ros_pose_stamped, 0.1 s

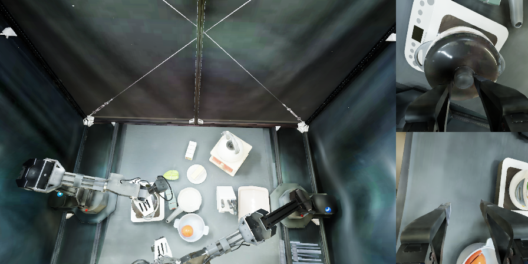R -215 151 124, 20 53 -82, 91 21 35, 38. L -21 218 129, 0 1 -100, -86 -51 -1, 25. Camera -196 5 1225, 43 -1 -90, 2 -100 2
right_pose: {position: {x: -0.2148, y: 0.1509, z: 0.1243}, orientation: {x: -0.561, y: -0.772, z: -0.287, w: 0.080}}
right_gripper: {position: 0.0376}
left_pose: {position: {x: -0.0209, y: 0.2181, z: 0.1295}, orientation: {x: -0.870, y: 0.494, z: 0.003, w: 0.006}}
left_gripper: {position: 0.0251}

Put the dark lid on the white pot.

right_gripper: {position: 0.0375}
left_pose: {position: {x: -0.0188, y: 0.2172, z: 0.1212}, orientation: {x: -0.870, y: 0.493, z: 0.002, w: 0.006}}
left_gripper: {position: 0.0000}
